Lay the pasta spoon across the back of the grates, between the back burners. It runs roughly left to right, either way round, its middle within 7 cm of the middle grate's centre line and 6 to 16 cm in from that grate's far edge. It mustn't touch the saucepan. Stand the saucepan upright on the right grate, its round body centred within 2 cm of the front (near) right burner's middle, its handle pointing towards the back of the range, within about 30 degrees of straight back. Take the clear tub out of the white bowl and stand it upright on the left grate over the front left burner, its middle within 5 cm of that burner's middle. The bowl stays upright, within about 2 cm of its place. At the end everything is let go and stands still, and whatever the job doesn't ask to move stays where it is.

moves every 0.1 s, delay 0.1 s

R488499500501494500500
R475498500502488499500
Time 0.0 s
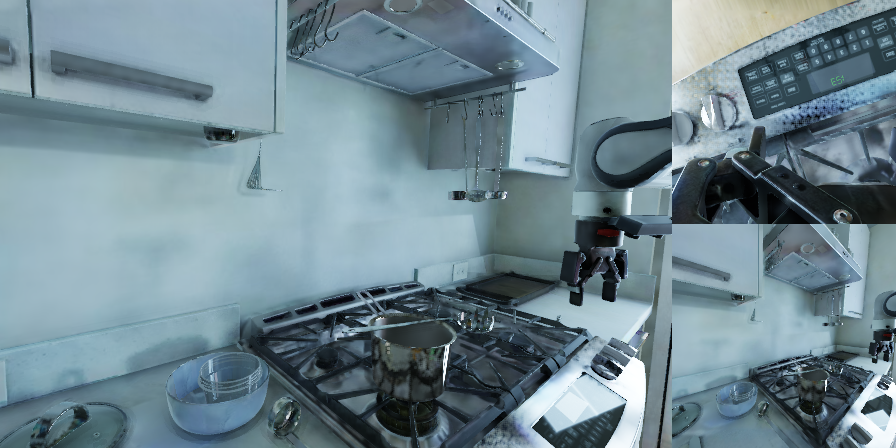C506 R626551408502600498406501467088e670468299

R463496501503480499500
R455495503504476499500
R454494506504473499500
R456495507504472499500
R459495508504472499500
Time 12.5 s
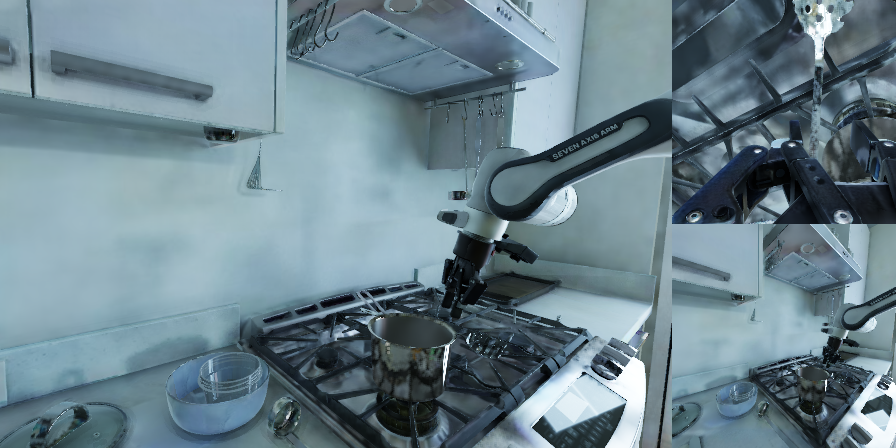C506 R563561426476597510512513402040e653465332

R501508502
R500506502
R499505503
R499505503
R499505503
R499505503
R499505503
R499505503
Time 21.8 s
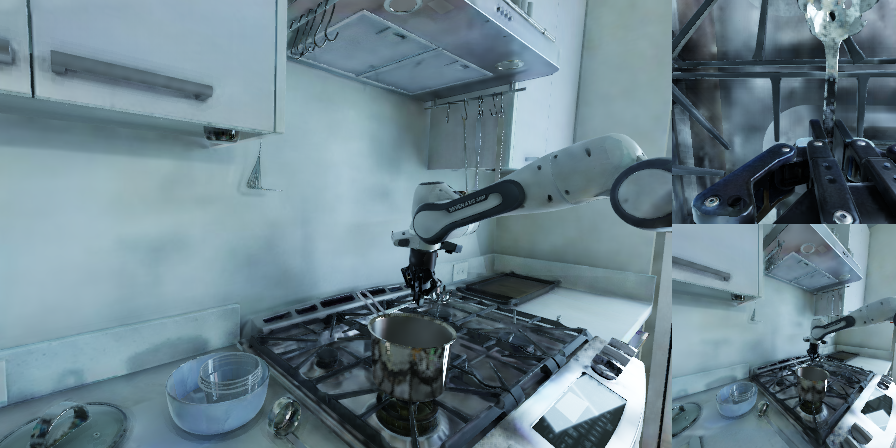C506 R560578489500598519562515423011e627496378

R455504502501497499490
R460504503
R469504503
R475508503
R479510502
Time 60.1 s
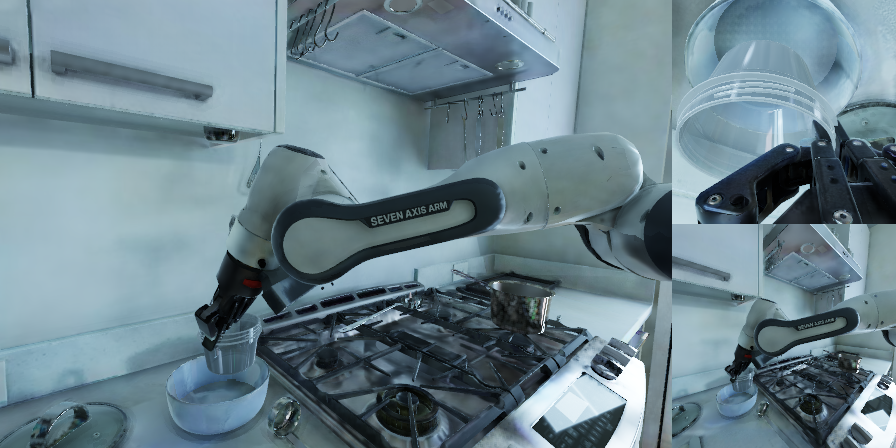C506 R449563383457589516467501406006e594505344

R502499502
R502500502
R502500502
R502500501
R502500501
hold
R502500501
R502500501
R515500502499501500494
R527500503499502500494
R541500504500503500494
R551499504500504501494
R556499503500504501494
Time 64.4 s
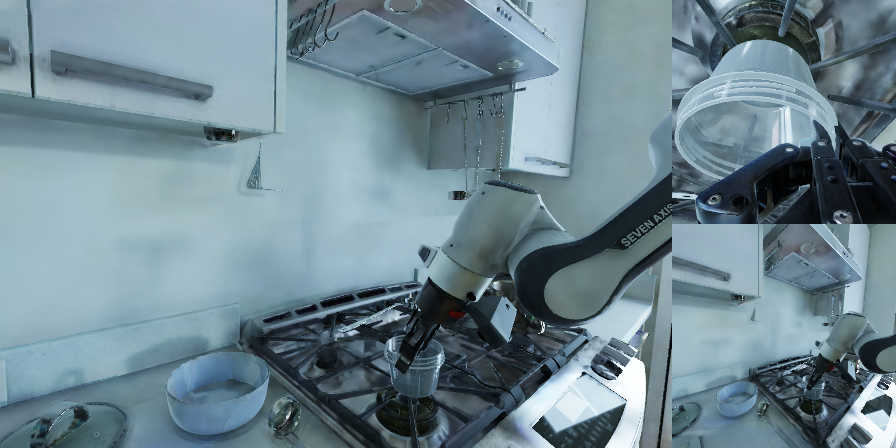C506 R531574390465590525445502416006e648465331

R496500508501500503494
R496500508501500503494
R496500508500501503494
R496500508500501503494
R496500508500501503494
R496500508500501503494
R496500508500501503494
R496500507500500503494
R496500504
R497500502
R498500500
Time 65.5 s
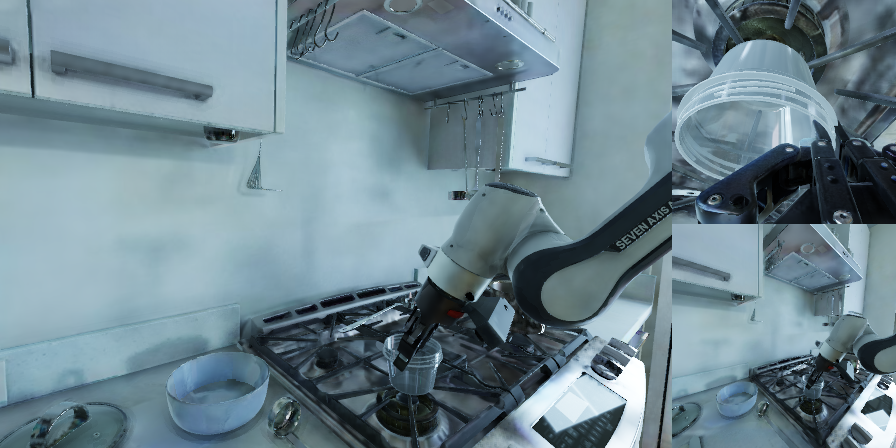C506 R530574392463589526445501417006e648465332

R498500499
R498500499
R498500499
R498500499
R498500499
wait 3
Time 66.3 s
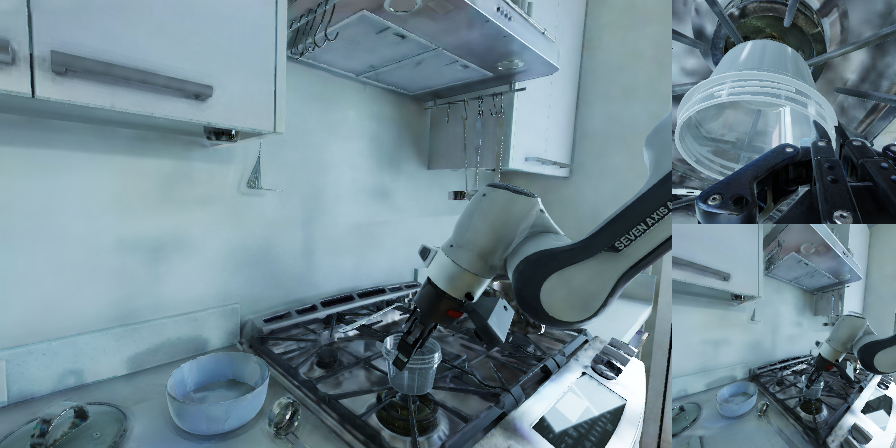C506 R530574392463589526445501417006e647465332

hold
R500500499500500500528
R500500499500500500528
R500500499500500500526
R499499499500500500516
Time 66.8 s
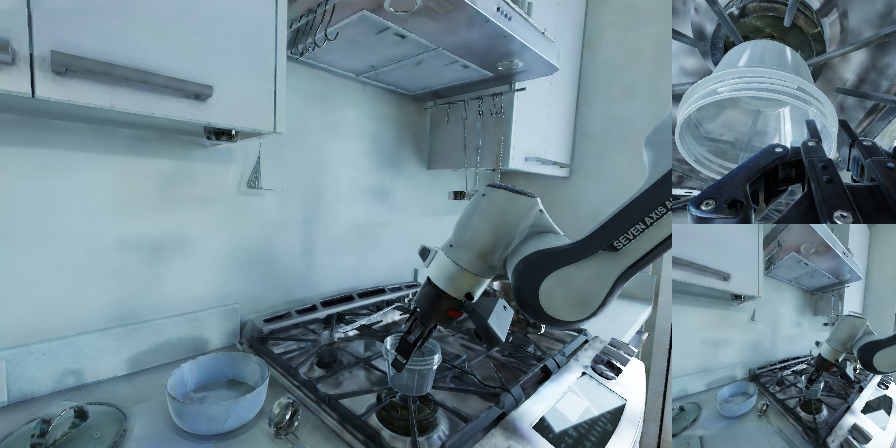C506 R530574392463589525445501416017e647465332

R499499499500500500507
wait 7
R504489497
R508479494
R515464490500500500518
R523452486500500499518
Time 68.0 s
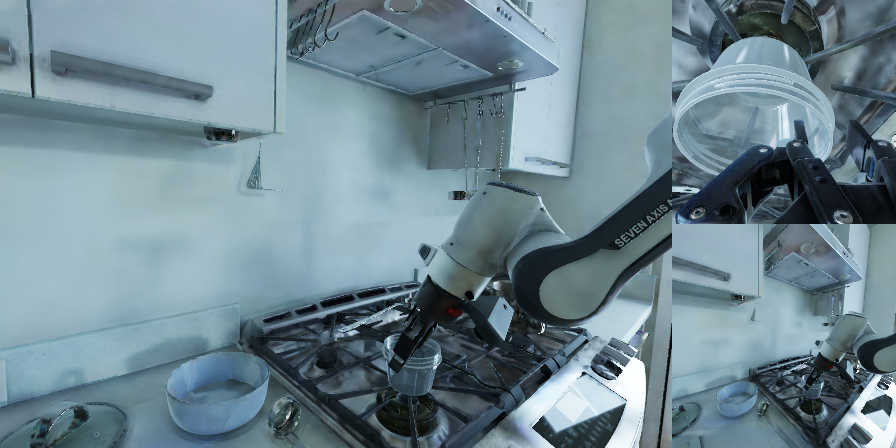C506 R529572392462589525445500416036e649465331

R528448483500500499537
R531449482500500498528
R530459483500500498532
R528469485500500498523
R522483489499500498514
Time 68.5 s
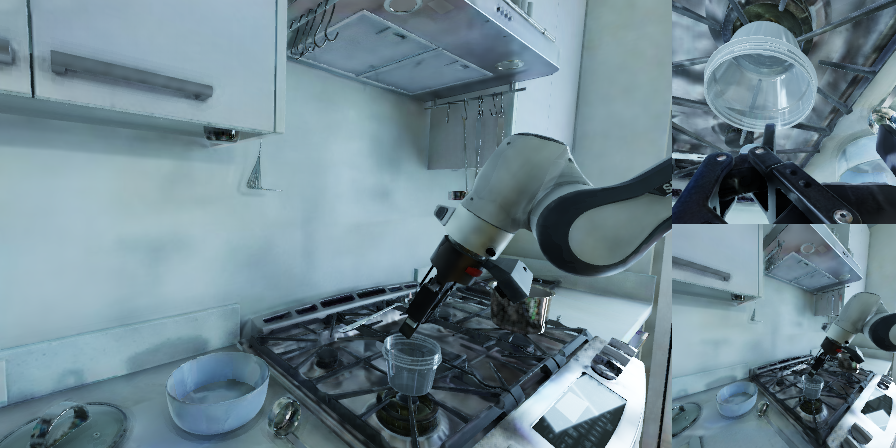C506 R534554388461588526445500416079e661464325

R518493492499500497505
R514500495
R511503496
R510503497
R510502497
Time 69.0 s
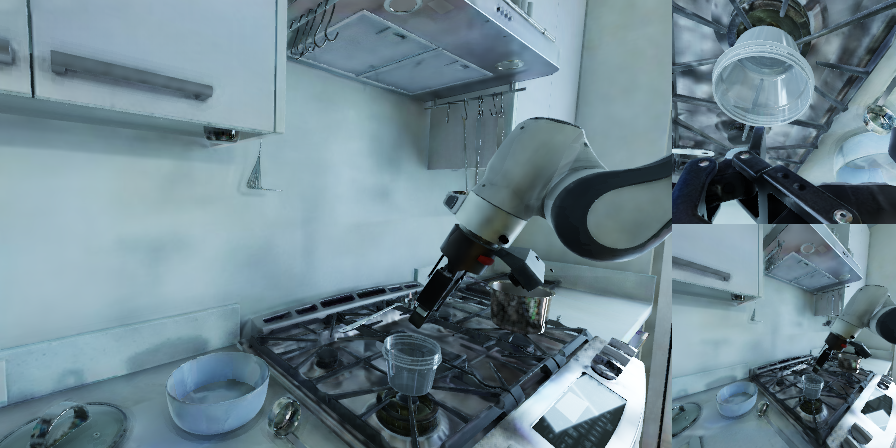C506 R536551386461588526445500416088e665464322

R510502497
R509501497
R509501497
R509501497
R509501497
R509501497
R508500497
R506499498
R505499499
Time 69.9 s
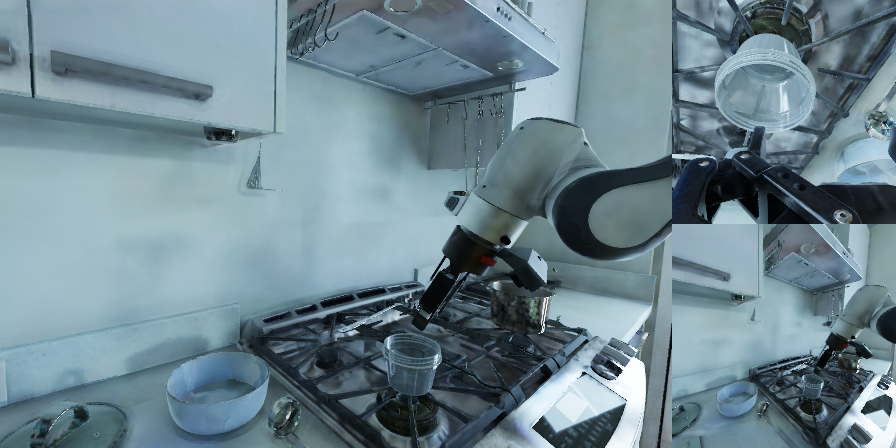C506 R538552386463589525445501416088e666464322

R503500499
hold
hold
hold
hold
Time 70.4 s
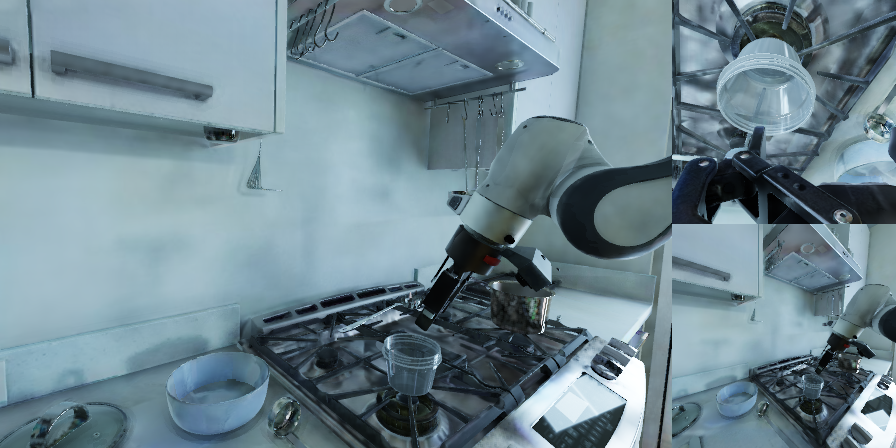C506 R539551385463589525445501416088e667464321

hold
hold
hold
hold
hold
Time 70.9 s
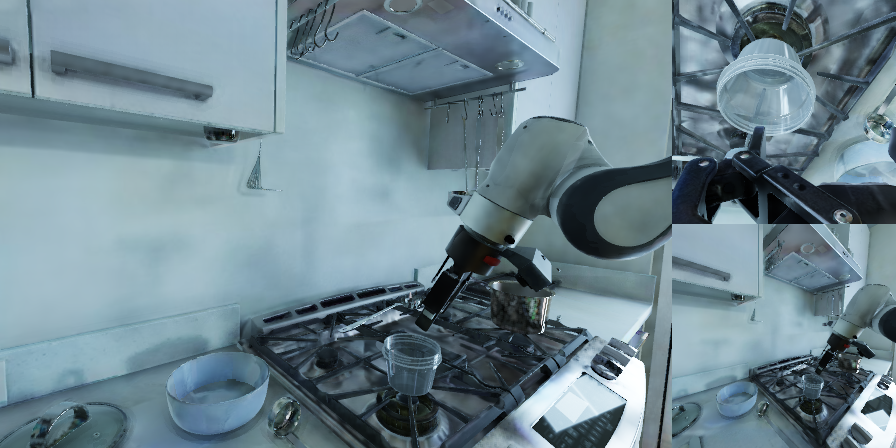C506 R539552385463589525445501416088e667464321

hold
hold
hold
hold
hold
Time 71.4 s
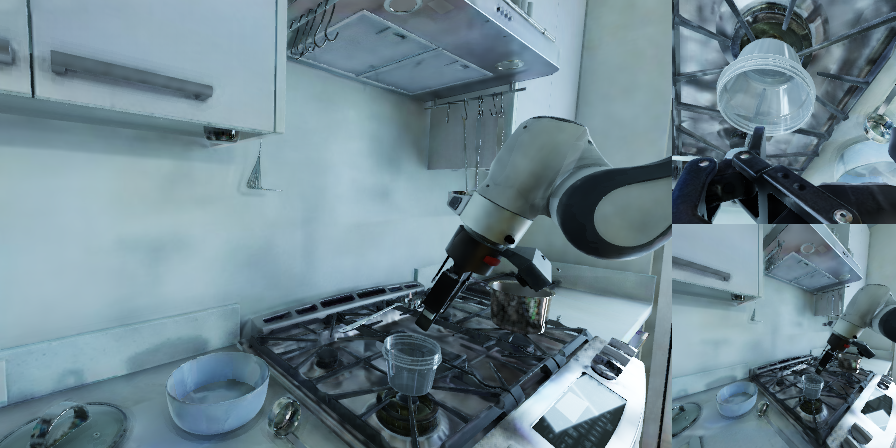C506 R539552385463589525445501416088e667464321

done
